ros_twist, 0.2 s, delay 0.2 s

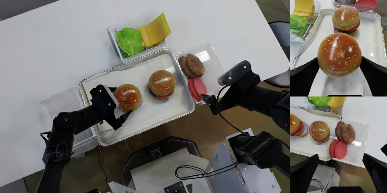R 214 -213 174, 50 16 -85, 28 -96 -2, 99. L 288 70 74, 20 -68 -71, -97 -25 -4, 85. Camera 162 27 756, 17 -6 -98, -34 -94 0

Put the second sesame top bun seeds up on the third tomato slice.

right_twist: {linear: {x: -0.006, y: -0.018, z: 0.006}, angular: {x: -0.04, y: -0.07, z: 0.03}}
right_gripper: {position: 0.100}
left_twist: {linear: {x: 0.001, y: -0.001, z: -0.025}, angular: {x: 0.00, y: 0.00, z: 0.00}}
left_gripper: {position: 0.068}
